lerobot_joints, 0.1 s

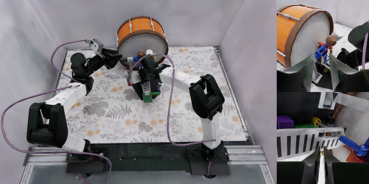R joints 37 119 90 -21 1 -79, 455 -6 97, 52 37 -77, 72 30 63, 5. L joints -8 86 52 44 43 -7, 422 134 300, 64 -76 13, -77 -64 0, 29. Camera -126 23 853, 51 2 -86, 0 -100 -2
{"right_j1.pos": 37.4, "right_j2.pos": 119.2, "right_j3.pos": 89.8, "right_j4.pos": -21.1, "right_j5.pos": 0.6, "right_j6.pos": -78.6, "right_grip.pos": 5, "left_j1.pos": -7.6, "left_j2.pos": 86.4, "left_j3.pos": 52.4, "left_j4.pos": 43.7, "left_j5.pos": 42.6, "left_j6.pos": -7.4, "left_grip.pos": 33}

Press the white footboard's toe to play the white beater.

{"right_j1.pos": 37.2, "right_j2.pos": 119.9, "right_j3.pos": 88.4, "right_j4.pos": -19.1, "right_j5.pos": 0.6, "right_j6.pos": -78.2, "right_grip.pos": 4, "left_j1.pos": -7.6, "left_j2.pos": 86.4, "left_j3.pos": 52.4, "left_j4.pos": 43.7, "left_j5.pos": 42.6, "left_j6.pos": -7.4, "left_grip.pos": 34}
